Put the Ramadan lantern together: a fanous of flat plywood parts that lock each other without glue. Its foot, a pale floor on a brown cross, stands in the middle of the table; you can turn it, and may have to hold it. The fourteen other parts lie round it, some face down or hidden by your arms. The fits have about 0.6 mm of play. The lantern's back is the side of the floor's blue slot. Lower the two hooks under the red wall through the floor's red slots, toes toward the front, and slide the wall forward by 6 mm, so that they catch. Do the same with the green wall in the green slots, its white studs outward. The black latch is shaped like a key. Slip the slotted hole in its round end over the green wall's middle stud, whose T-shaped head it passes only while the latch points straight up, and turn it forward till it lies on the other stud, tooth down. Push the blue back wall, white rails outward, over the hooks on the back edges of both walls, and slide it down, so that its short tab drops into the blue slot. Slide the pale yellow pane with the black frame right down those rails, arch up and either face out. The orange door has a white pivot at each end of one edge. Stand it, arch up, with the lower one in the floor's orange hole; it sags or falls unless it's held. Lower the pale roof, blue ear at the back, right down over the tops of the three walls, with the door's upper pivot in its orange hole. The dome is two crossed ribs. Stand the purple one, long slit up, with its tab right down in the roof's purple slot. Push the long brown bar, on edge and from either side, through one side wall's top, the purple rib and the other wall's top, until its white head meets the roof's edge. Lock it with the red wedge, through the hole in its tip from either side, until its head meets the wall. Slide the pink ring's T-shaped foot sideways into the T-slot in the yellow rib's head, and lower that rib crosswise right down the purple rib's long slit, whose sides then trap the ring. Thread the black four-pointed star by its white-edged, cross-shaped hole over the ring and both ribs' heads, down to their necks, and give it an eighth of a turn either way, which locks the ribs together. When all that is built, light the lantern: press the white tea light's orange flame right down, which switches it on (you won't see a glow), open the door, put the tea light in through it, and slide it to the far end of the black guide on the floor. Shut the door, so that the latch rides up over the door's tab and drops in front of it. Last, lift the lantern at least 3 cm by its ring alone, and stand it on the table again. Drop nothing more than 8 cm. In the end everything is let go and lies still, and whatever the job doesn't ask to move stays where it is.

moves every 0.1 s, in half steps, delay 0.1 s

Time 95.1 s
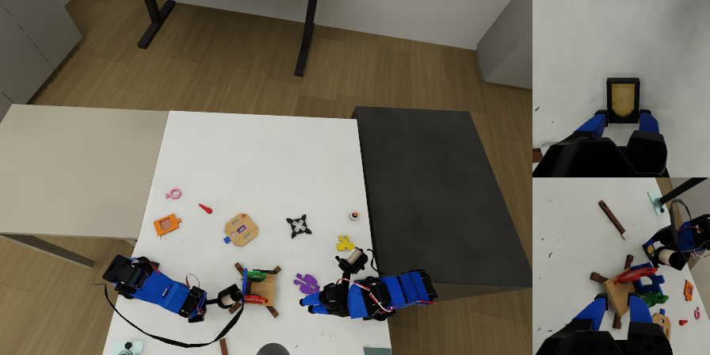C562 R528672260425566488563564456024 L464707262500600500513500401032

L500504504500500500471
L500504504500500500471
L500504506500500500471
L500504504
L500502504
L500502504
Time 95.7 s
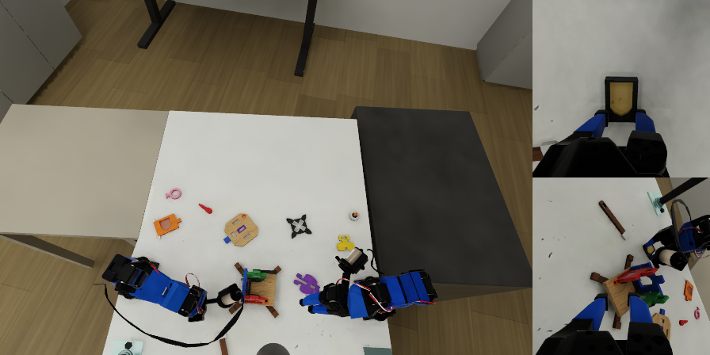C562 R528672260425566488563564456024 L465707262501600500513500401030

hold
hold
hold
L502494500
R500498500 L504488498
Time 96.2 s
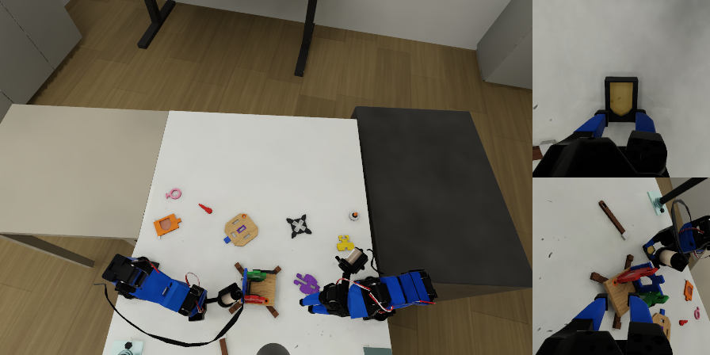C562 R528672260425566488563564456024 L465707262501600499513499401030

L504470498498502496490
R500498500500500498500 L506456496498502492490
L520452497490504470490
L528454501486508455490
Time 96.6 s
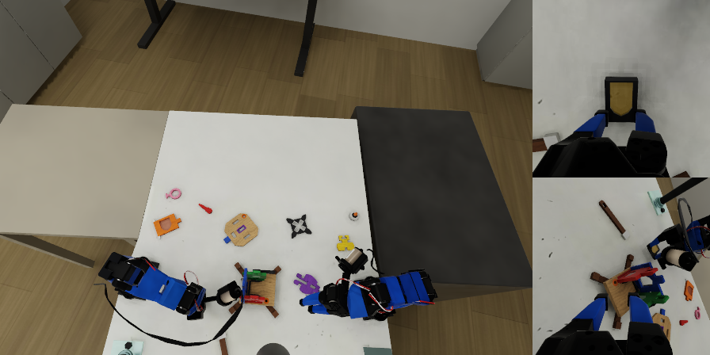C562 R528672260426566488563564456024 L465702263505600498512497401030

L528464505485508449490
L530470506487508445490
L520478505492506460490
L512484501495502476490
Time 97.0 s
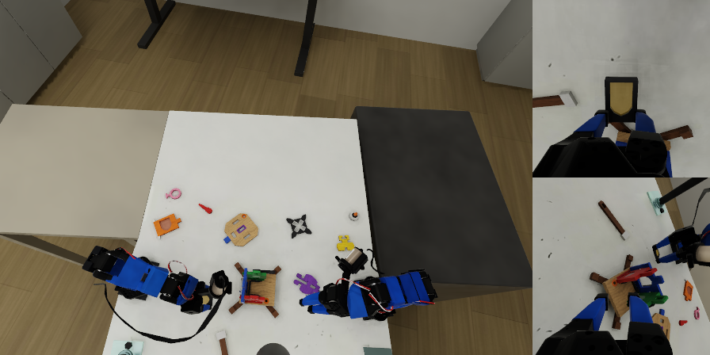C562 R528672260425566488563564456024 L472696264541590487503485401030

L506490498497502488490
L502492498
L502494496
L502494496
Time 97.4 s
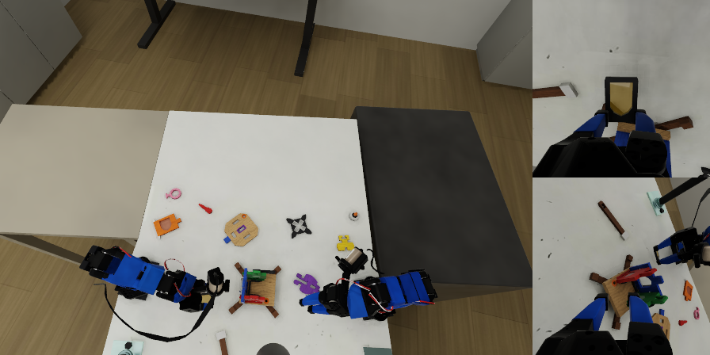C562 R528672260425566488563564456024 L472695264545588486502484401030

L502494498
L502494498
L500496498
L500496498
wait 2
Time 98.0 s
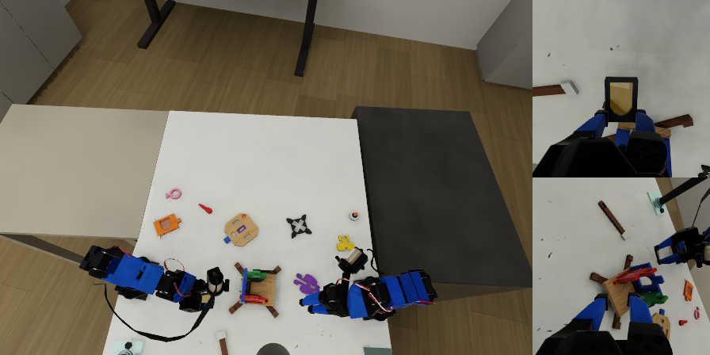C562 R528672260426566488563564456024 L473694264546588486502484401030

hold
L502498500500500496490
L504498500500500494490
L512492503499502478490
L518486507496504462490
L525478515497502450490
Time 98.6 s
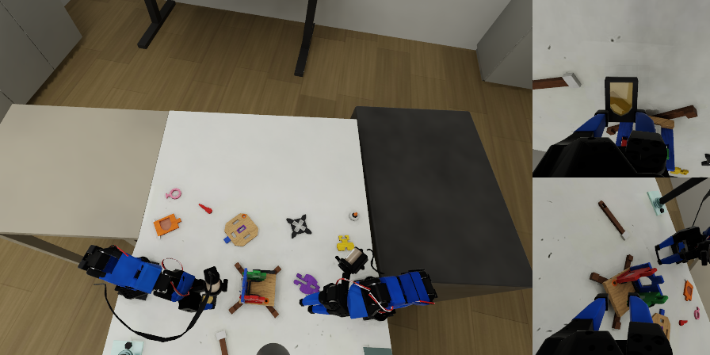C562 R528672260426566488563564456024 L475693264556582484497482402030

L529476517499500442490
L527478519501500442490
L525482521505498446490
L523480521507496444490
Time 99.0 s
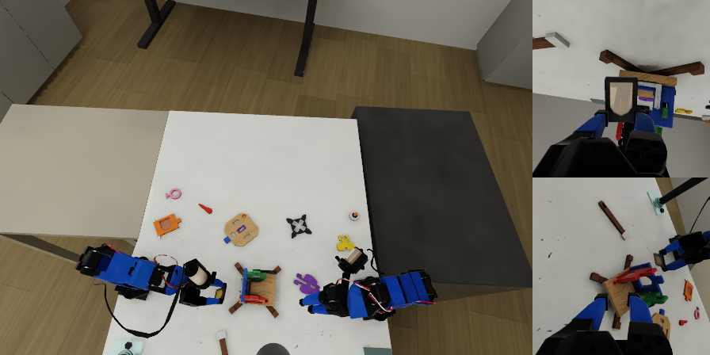C562 R528672260426566488563564456024 L481686267585550482488485402030

L523480521509494443490
L525486521509492451490
L527486519508492456490
L525498513507494474490
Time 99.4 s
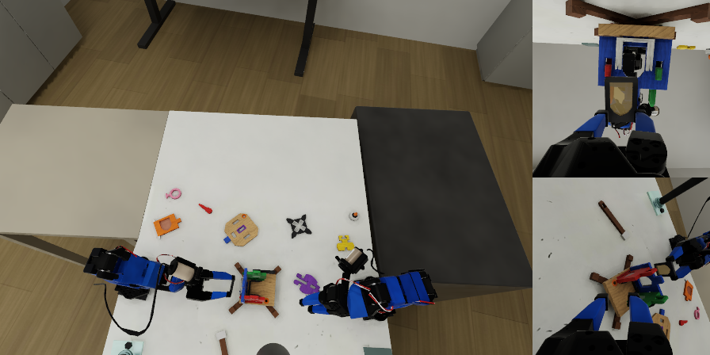C562 R528672260426566488563564456024 L487680270599510486487496401030

L524506509503496488490
L516504505502496494490
L510502503
L504500504
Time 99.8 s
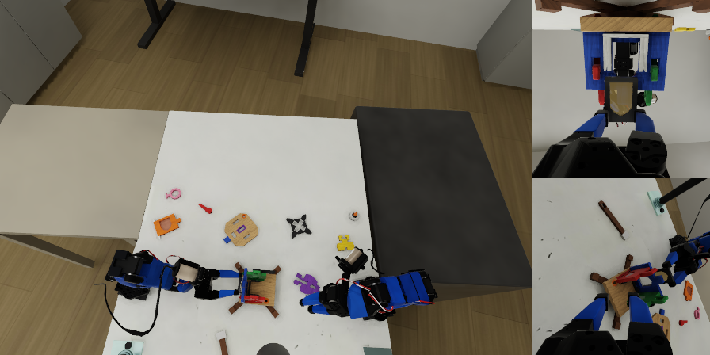C562 R528672260426566488563564456024 L491681271599500488488499401030

L502500504
L502500504
hold
hold
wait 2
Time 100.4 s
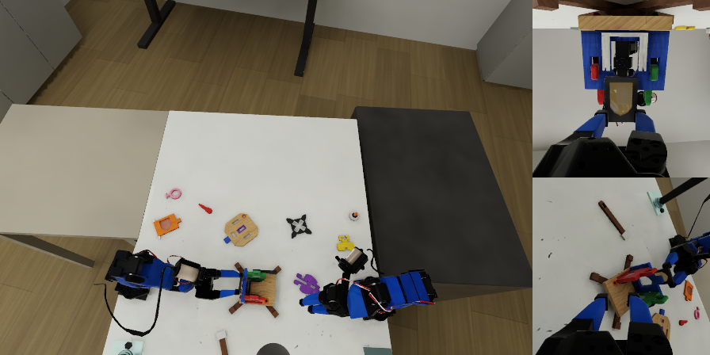C562 R528672260426566488563564456024 L491681272599500489489499401030

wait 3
L500502502
L500504502500500498490
L500508500
L498514500
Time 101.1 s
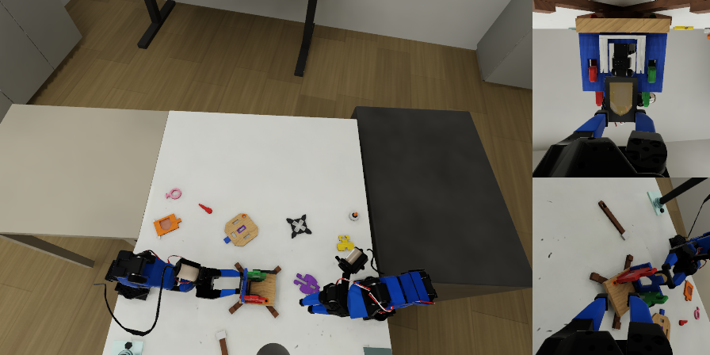C562 R528672260426566488563564456024 L491681272599500489489499401030

L498508500
L500508500
L500512500
L500510500
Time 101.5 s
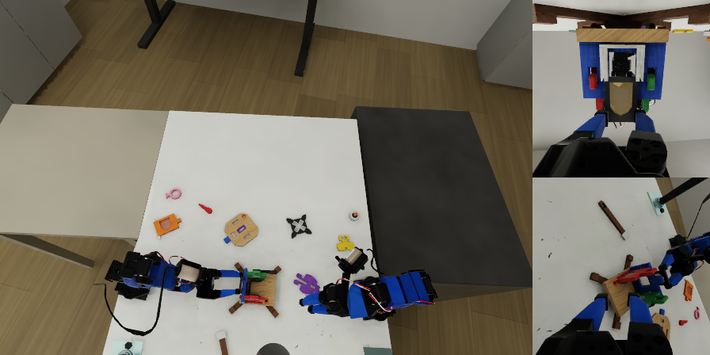C562 R528672260426566488563564456024 L491683272599499489489499401030

L500510500
L498514500
L498512500
L500512500
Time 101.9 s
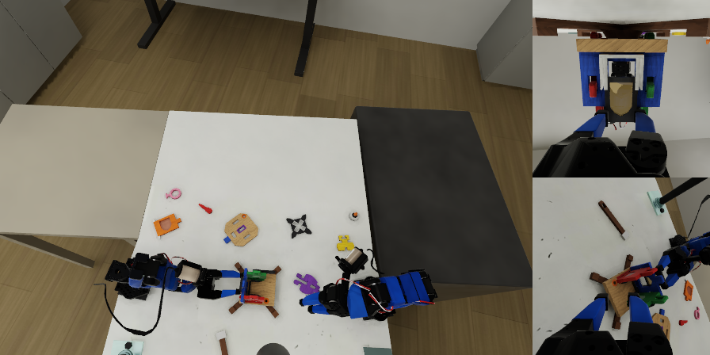C562 R528672260426566488563564456024 L491685272599499490490500401030

L498516500
L498512500
L500512500500500504490
L500516500498500506490
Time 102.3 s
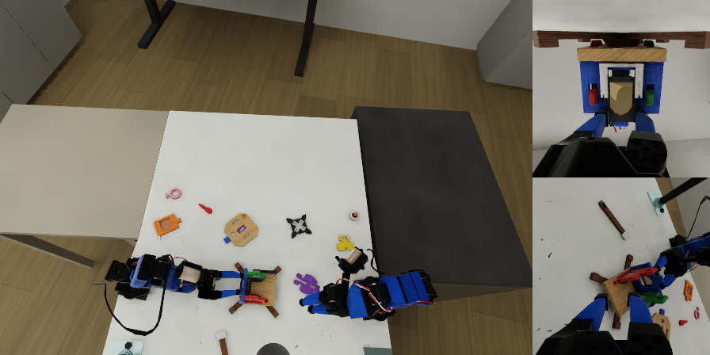C562 R528672260426566488563564456024 L491687272599499490490500401030

L500512500
L500512500498500504490
L500516500498500506490
L500514500
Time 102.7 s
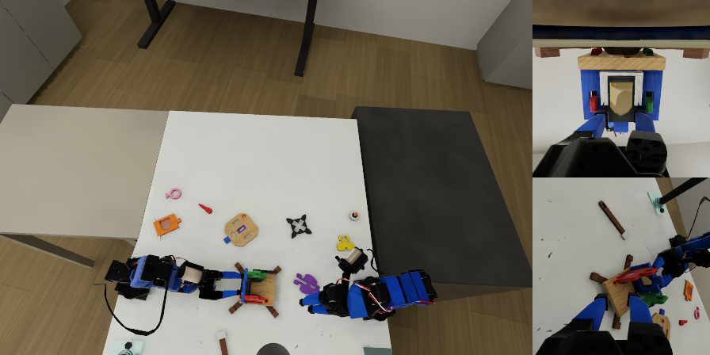C562 R528672260426566488563564456024 L491689272599501490490500401030

L500508500
L498508500
L498506500
L498506500
